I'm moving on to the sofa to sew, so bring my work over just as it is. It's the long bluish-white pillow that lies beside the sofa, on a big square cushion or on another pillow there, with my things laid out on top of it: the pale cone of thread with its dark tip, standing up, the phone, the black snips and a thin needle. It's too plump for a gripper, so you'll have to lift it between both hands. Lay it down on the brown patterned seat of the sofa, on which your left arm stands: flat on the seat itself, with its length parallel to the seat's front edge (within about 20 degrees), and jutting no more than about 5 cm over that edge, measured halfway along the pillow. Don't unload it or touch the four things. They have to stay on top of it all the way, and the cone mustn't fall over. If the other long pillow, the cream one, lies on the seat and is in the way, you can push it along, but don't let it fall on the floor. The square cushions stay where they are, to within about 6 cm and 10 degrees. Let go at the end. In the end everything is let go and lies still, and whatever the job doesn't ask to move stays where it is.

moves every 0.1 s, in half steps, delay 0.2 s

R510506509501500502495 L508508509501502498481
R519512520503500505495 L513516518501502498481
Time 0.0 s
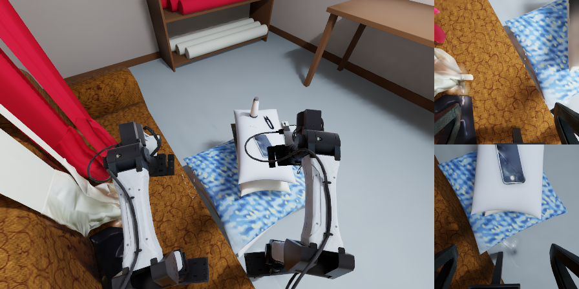C551 R554642345497589545600500507098 L443642337496589546600501507098

R537524540506500508492 L526532534502504494470
R544534556507498512494 L536542550504504493479
R545538567510496515500 L541548560505504491489
R526522553511492513500 L529530550506502493500
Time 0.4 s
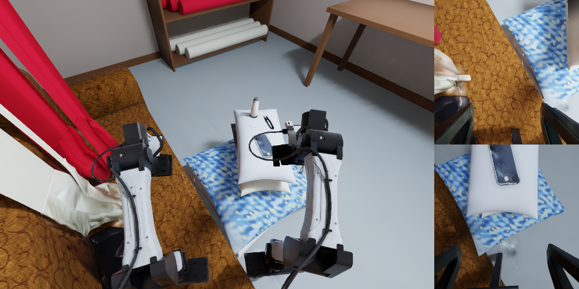C551 R559645347498589545600501504090 L445645339498589545600500505066

R524520555515490515494 L529528552509502492480
R527520560516490515494 L532530555509502490480
R539530567516492517500 L543542562507506490490
R526526555513492514500 L535532552507504490500
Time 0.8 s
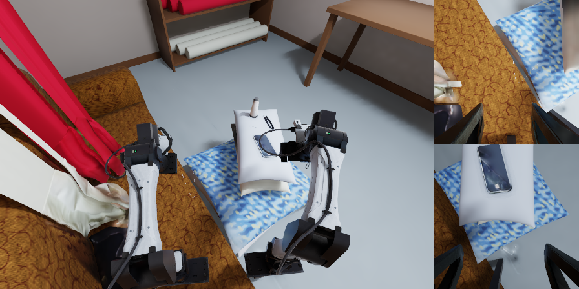C551 R567650355494588547600506502085 L450652345501589545600497503046

R524526555515492515494 L537530552507504490480
R525524557516492515494 L540530555510504488480
R537532567518494518500 L551540562508508486489
R526526553514494516500 L540534549506506487500
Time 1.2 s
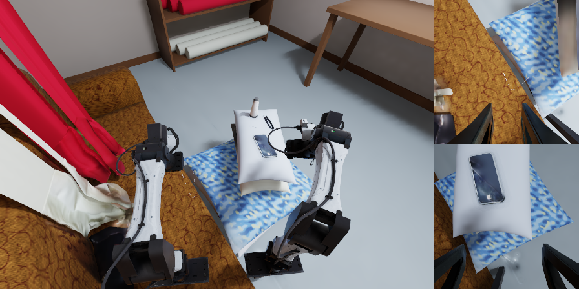C551 R573656362489586550599511502080 L454658352505589546600494501026

R524526555514492516494 L540532551508506488480
R525524559518492518494 L543530552510506486480
R535532568517494520500 L554540559508508486494
R528520556516494515500 L545534548506506487500
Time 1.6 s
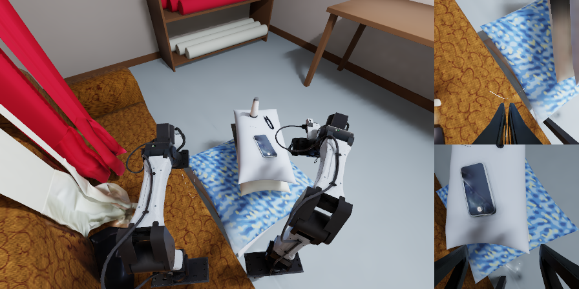C551 R580662370484583553598518502074 L459664358509588546600491498003

R527514560519494514500 L544534550506506485500
R529506566525494513500 L545532552508508486500
R536512577527496516500 L554540559509510484500
R528508562521496514500 L545534546506508487500
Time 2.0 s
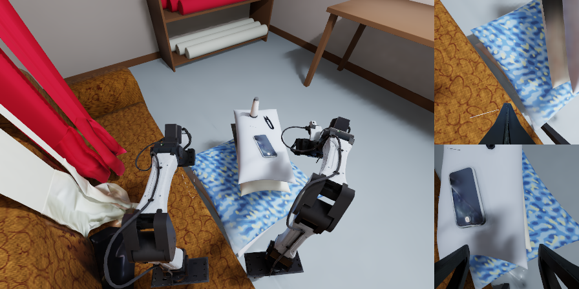C551 R585670377478581555597525501073 L465670365514587547599487495000

R528510562520496516500 L545534546506508485500
R527508566524496517500 L548534549508508486500
R534516576526498520500 L557542556507510483500
R525512559520498518500 L548536543504508485500
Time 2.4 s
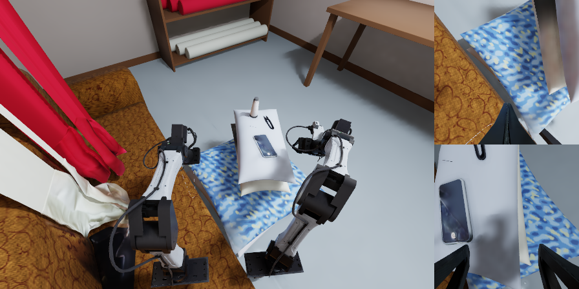C551 R590677385474577559595530503073 L470677371519586548598483491000

R524514561520500518500 L548536545506508485500
R523512565521500521500 L549532547509510484500
R530522575525500522500 L557542556507512483500
R523516557519498520500 L548534543504510485500
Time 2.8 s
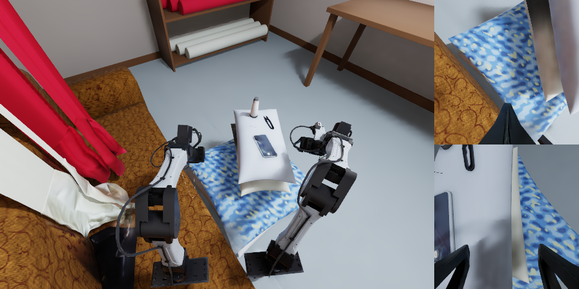C551 R595684392470572563593536503073 L475683377525584548597478488000

R520520555519498520500 L549530545507510483500
R518518561523498521500 L553518555511510482500
R523526573526500524500 L563524564514512481500
R518520555521500521500 L554516553511510484500
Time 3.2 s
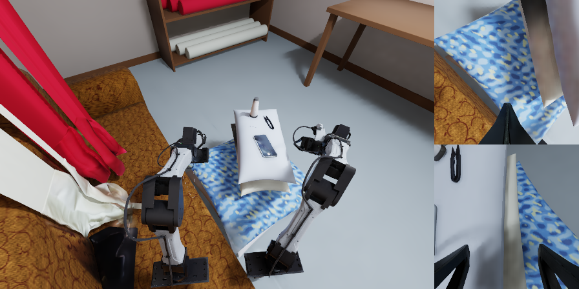C551 R599691400466566566590543504073 L480692382531583546595474485000

R514526554519500522500 L553514555511512482500
R515522558523498523500 L554510559514512481500
R518530570526498524500 L561518570514514479500
R510524553521498521500 L554514551511512482500
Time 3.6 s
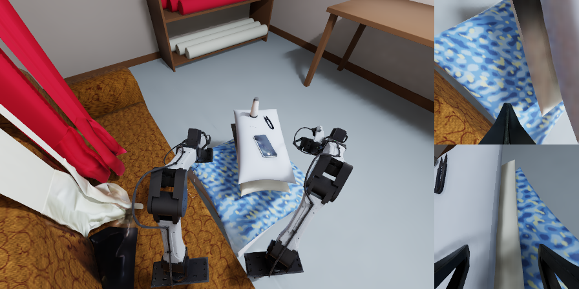C551 R602699408462560571587550504073 L486699388536581546593469481000

R505530549519498522500 L557516549509512482500
R501526554523498523500 L560516552512514479500
R502534565526498526500 L565522564513516477500
R496528549521496523500 L555518547510512480500
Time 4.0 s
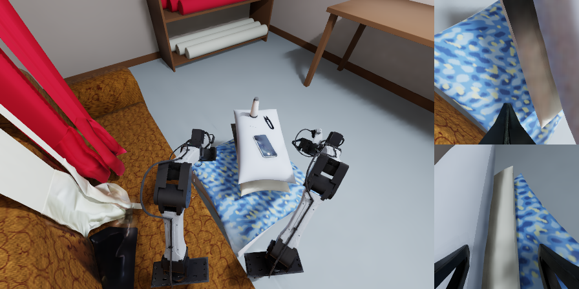C551 R603707414459554574583556505073 L490704393542579545591465477000

R493534546521496523500 L556520545510514480500
R488530551523496523500 L561516549512516479500
R485532560527494522500 L566520559513518477500
R478526548522494519500 L558518544510514480500
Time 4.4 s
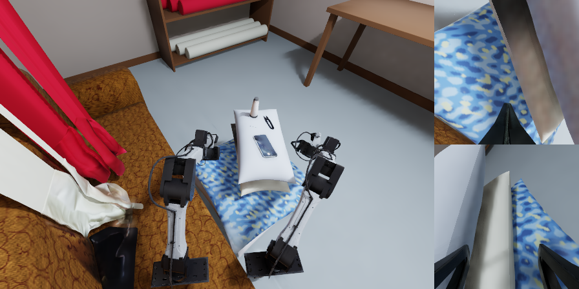C551 R606718421457544579577564506073 L497711400550574545587459471000

R472522540518492518500 L553516532507514481500
R473510536517492513500 L548508528507512481500
R477504535518492509500 L546504534509512482500
R477510529514492508500 L544506529509512484500
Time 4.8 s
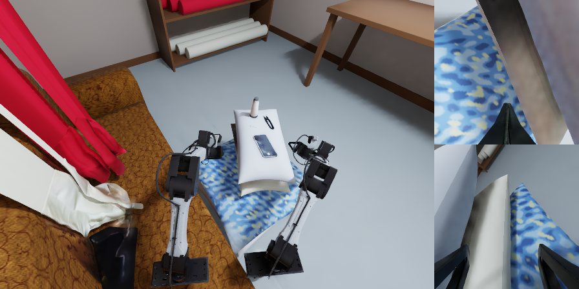C551 R605726427456536582571570508073 L502717406557570544582454466000

R475512522512490510500 L540506522506510485500
R476510518510490507500 L537504517506510487500
R477502514509490507500 L532498513505508489500
R478500512509490505500 L531498515505508491500
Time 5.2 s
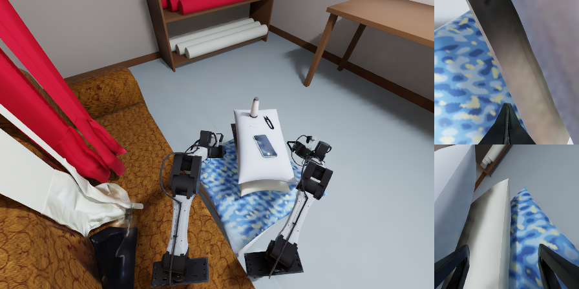C551 R604729431455531584569571511073 L505719409561566543579451463000

R477502514510490503500 L531500515505506491500
R475508514508490502500 L533502516504506493500
R474512511505490504500 L532506511504506493500
R475508507505492504500 L528504510504506493500
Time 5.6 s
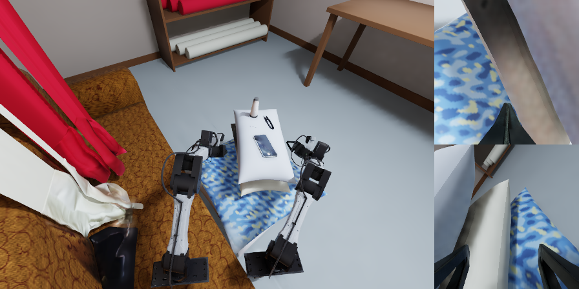C551 R604730432455529584569572512073 L507720411562565544578451462000

R477504506505492504500 L523500509504506493500
R482500505505492504500 L518498509504506493500
R482502503505492504500 L518496509504506493500
R482502503506492502500 L518496509504504493500
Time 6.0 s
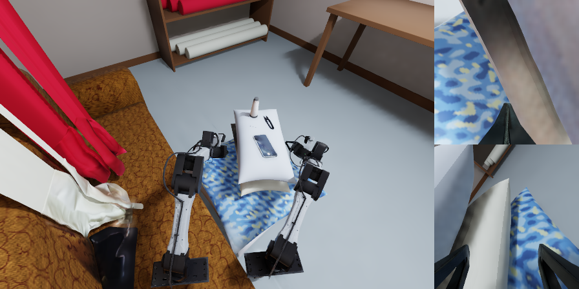C551 R603731433455529584568572512073 L508721411562565543578450462000

R482500503506492502500 L519496507504504495500
R483500501504492501500 L515498504502504494500
R487496502504494501500 L514498502
R493494502 L508496502
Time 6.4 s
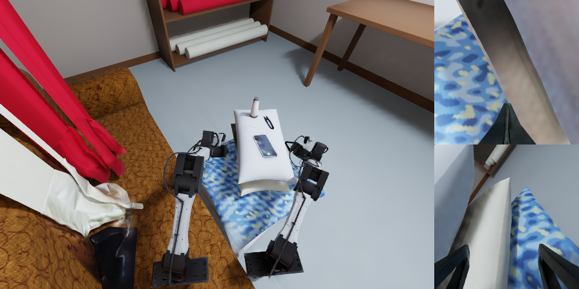C551 R603732433454528584568572513073 L509721412563564543577450461000

R498496501
hold
hold
R502502499
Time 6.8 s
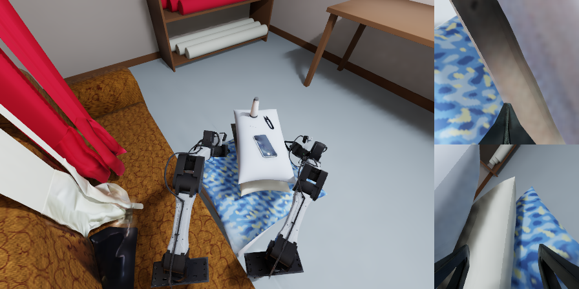C551 R601731434451526583567572517073 L511720412565562543576449459000

R502504499
hold
R502504499
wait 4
R491490504501498498500 L513500504
R477478508501498496500 L526496510
R464478517 L540498512
R454482522 L543504508
R454472529 L536512504495498505500
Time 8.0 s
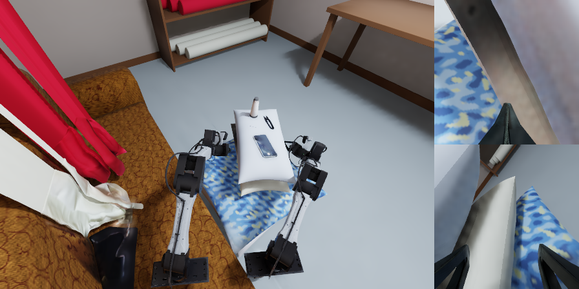C551 R600731434451526583567572517073 L512719414566561543575448459000

R462470531504502495500 L528518504494496507500
R474468524504504495500 L516516502492494506500
R484464520503506497500 L510512501492492506500
R485454516505502497500 L514492502497494503500
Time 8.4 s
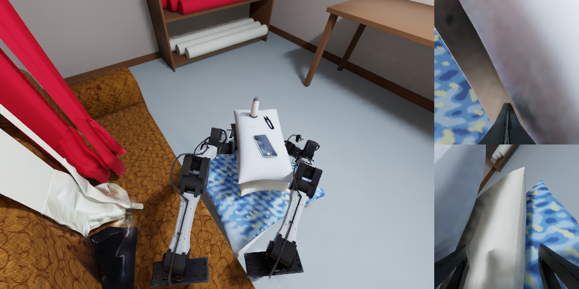C551 R591733437448527581566573519073 L522717416569559543573448455000

R480440513505498497500 L521470506504498501500
R486436513507498496500 L522472504
R492436512507500496500 L520472504506502500500
R494434513510500495500 L520472504506502500500
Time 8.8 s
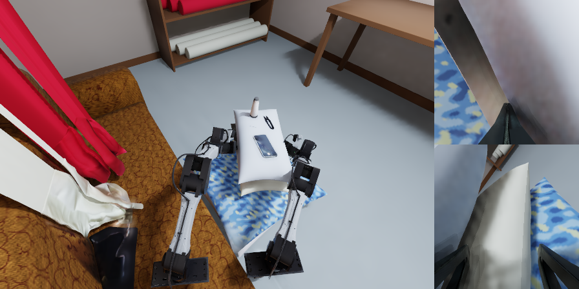C551 R588734437447527580565573518073 L522718416567560543574448457000

R494432515510500495500 L520472504506502500500
R494432515510500495500 L520472504506502500500
R496432515510498495500 L520472504508502500500
R494432515510498495500 L520474504509502498500
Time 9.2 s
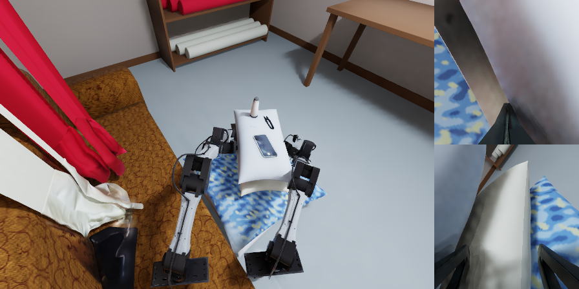C551 R588734437448527581565574518073 L522718416567561543574448458000

R493434517510496495500 L520474504507502498500
R494436515510496495500 L518474503507504498500
R492442514509494496500 L518474503507504498500
R488450511508494500500 L518472501507506496500
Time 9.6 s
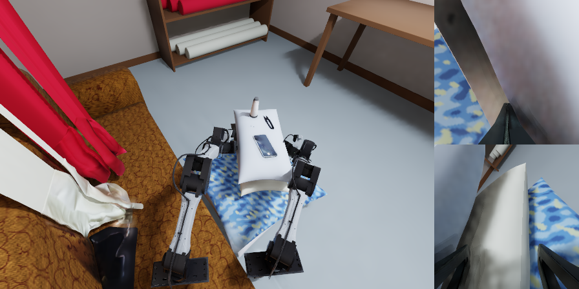C551 R588733437449528581567573516072 L522718417566561544575449459000

R487466509505494504500 L518472501507506496500
R484480504503494503500 L519472499506506493500
R484484504503494505500 L521472500506506493500
R484484504503494503500 L518472501506506493500
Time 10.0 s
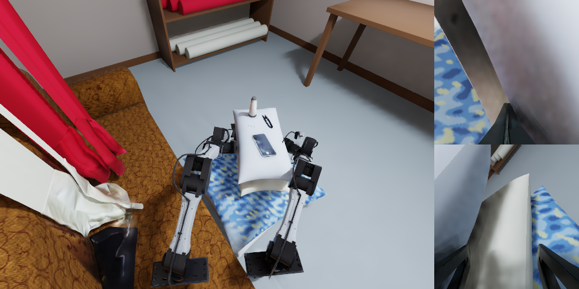C551 R589728438450527582569570518072 L522718417564562545577450460000

R471468506510486503500 L527464501510508493500
R459454511516480502500 L537456502513510491500
R449444512520474504500 L546442501515514490500
R438436513524470505500 L554430499518516488500
R435434510523468507500 L557420496517518490500
R427438506521466508500 L560414494517518490500
R427440502519468507500 L559408492517518492500
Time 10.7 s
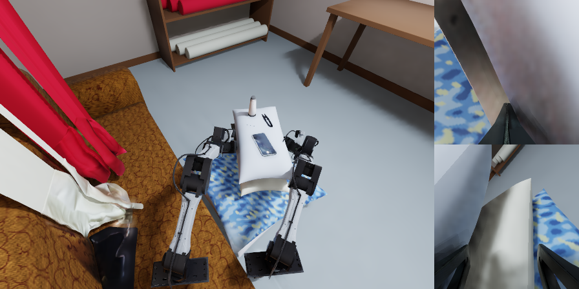C551 R590725439451526583569569520072 L522718417564562545576450460000

R427434500517468507500 L557402491519518493500
R427432500517468507500 L557400491519518493500
R427430500517468507500 L559394492519518491500
R428436498517468507500 L557394496522520490500
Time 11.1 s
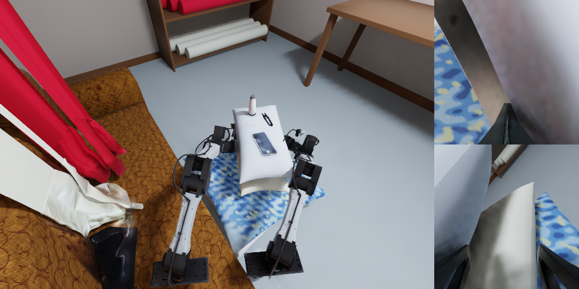C551 R590723440450524583568570521072 L522717417563564544577450461000

R428446498515468506500 L559392498524520488500
R428458496513468506500 L558392500527520487500
R428466496511470505500 L558392500527520487500
R428468496511470505500 L558392502529520487500
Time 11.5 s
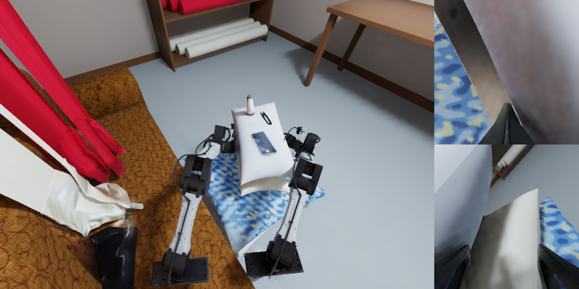C551 R590719441449522583568570523072 L522717416563566542578450462000

R428468496511470505500 L558390502529520487500
R428468496511470505500 L557390504529520487500
R428466496511470505500 L557390504529520485500
R428468496511470505500 L559390504529520485500
